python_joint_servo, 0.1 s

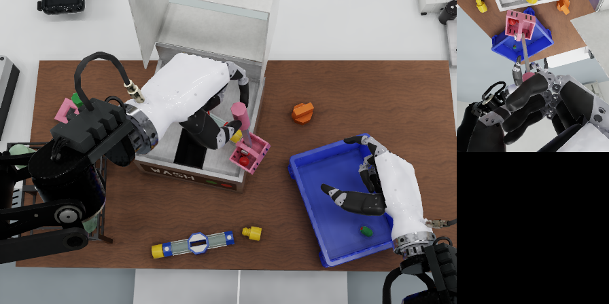R joints -16 -17 68 123 -109 -4 -33, 356 -139 178, 45 86 -24, 89 -43 14, 72, tips -57 98 189, -59 187 202, -63 120 151, -83 124 141, -103 129 132. L joints -76 39 -21 -114 56 -2 43, 383 9 340, -14 -73 -67, 94 -30 13, 17, tips 36 117 188, 39 172 198, 43 127 147, 64 131 139, 85 135 132. Camera 159 4 976, 26 3 -96, 2 -100 -3
right.servo_j([-0.279, -0.300, 1.193, 2.147, -1.905, -0.066, -0.574])
right.gripper.move(0.072)
right.move_thumb(-0.057, 0.098, 0.189)
right.move_index(-0.059, 0.187, 0.202)
right.move_middle(-0.063, 0.120, 0.151)
right.move_ring(-0.083, 0.124, 0.141)
right.move_little(-0.103, 0.129, 0.132)
left.servo_j([-1.326, 0.673, -0.365, -1.992, 0.974, -0.032, 0.750])
left.gripper.move(0.017)
left.move_thumb(0.036, 0.117, 0.188)
left.move_index(0.039, 0.172, 0.198)
left.move_middle(0.043, 0.127, 0.147)
left.move_ring(0.064, 0.131, 0.139)
left.move_little(0.085, 0.135, 0.132)

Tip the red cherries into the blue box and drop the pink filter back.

right.gripper.move(0.076)
right.move_thumb(-0.057, 0.099, 0.189)
left.servo_j([-1.418, 0.586, -0.253, -1.891, 0.950, 0.000, 0.679])
left.gripper.move(0.000)
left.move_thumb(0.036, 0.116, 0.188)
left.move_index(0.039, 0.173, 0.198)
